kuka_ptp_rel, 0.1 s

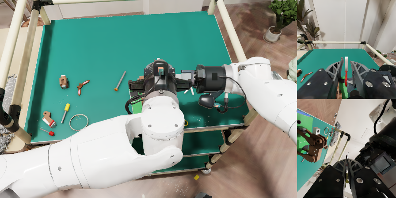R joints -19 -58 -4 -38 -76 -41 -75, 548 -68 216, 10 99 -4, -42 8 90, 4. L joints 22 -73 -7 -97 -89 6 74, 571 -58 251, 93 -10 -35, -9 -99 4, 21. Camera 179 6 746, 51 -5 -86, -9 -100 1

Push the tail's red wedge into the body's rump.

R: GRIP(0.0)
L: PTP_REL {A1 0.01, A2 -0.05, A3 -0.01, A4 0.12, A5 -0.02, A6 0.01, A7 -0.04}
L: GRIP(17.8)
